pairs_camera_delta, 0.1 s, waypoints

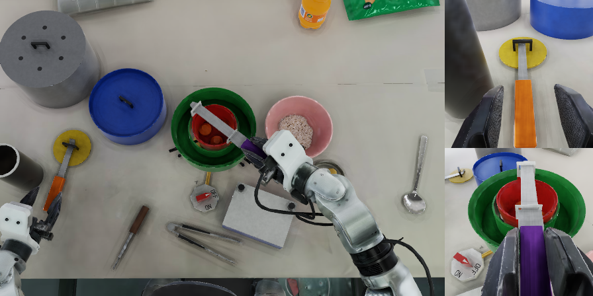R 51 -1 819, -71 -45 54, 63 -74 22, 20. L -330 89 883, 23 -76 61, 97 25 -6, 39. Camera 923, 0 -29 -96

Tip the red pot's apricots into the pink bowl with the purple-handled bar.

R: position x=-2 y=-4 z=-8 rotation rx=+0.9 ry=-1.0 rz=-0.1 grip=-20 | L: position x=+1 y=-1 z=-1 rotation rx=-0.6 ry=-0.3 rz=-0.5 grip=+1
